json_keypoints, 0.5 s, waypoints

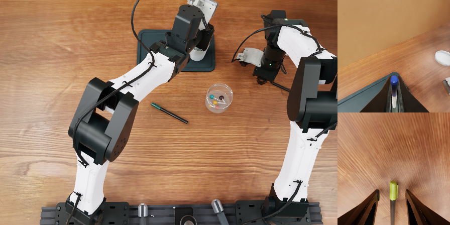R 423 -281 14, -5 -7 -100, 88 -48 -1, 34. L 530 -74 170, 77 -45 -45, -51 -86 -2, 9. Camera 8 36 881, 32 0 -95, -1 -100 0
{"right": {"points": [430.1, -272.7, 133.2, 399.5, -268.4, 14.1, 447.4, -294.4, 13.4]}, "left": {"points": [437.4, -19.8, 224.3, 522.4, -86.4, 169.9, 537.4, -61.4, 170.5]}}

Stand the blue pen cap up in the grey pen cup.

{"right": {"points": [429.4, -272.7, 133.3, 399.8, -268.4, 14.0, 447.1, -294.4, 13.5]}, "left": {"points": [434.9, -17.3, 203.9, 520.8, -79.9, 147.4, 531.1, -62.8, 147.5]}}
